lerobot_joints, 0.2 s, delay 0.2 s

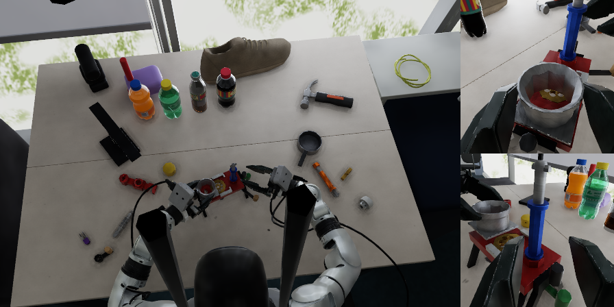R joints -39 -42 37 25 51 -15 47, 361 -58 122, 43 90 -4, 90 -43 8, 37. L joints -23 42 -14 -19 -38 32 -18, 333 62 109, 66 -70 -27, -72 -69 2, 50. Camera -27 12 1047, 44 -3 -90, -8 -100 -1
{"right_j1.pos": -39.3, "right_j2.pos": -42.2, "right_j3.pos": 37.0, "right_j4.pos": 25.1, "right_j5.pos": 51.1, "right_j6.pos": -15.2, "right_j7.pos": 46.8, "right_grip.pos": 45, "left_j1.pos": -22.5, "left_j2.pos": 41.7, "left_j3.pos": -13.9, "left_j4.pos": -19.0, "left_j5.pos": -38.1, "left_j6.pos": 32.2, "left_j7.pos": -18.3, "left_grip.pos": 61}

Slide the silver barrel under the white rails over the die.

{"right_j1.pos": -40.4, "right_j2.pos": -39.8, "right_j3.pos": 37.2, "right_j4.pos": 26.3, "right_j5.pos": 54.0, "right_j6.pos": -12.7, "right_j7.pos": 48.9, "right_grip.pos": 43, "left_j1.pos": -22.7, "left_j2.pos": 41.7, "left_j3.pos": -13.8, "left_j4.pos": -19.0, "left_j5.pos": -38.1, "left_j6.pos": 32.2, "left_j7.pos": -18.2, "left_grip.pos": 10}
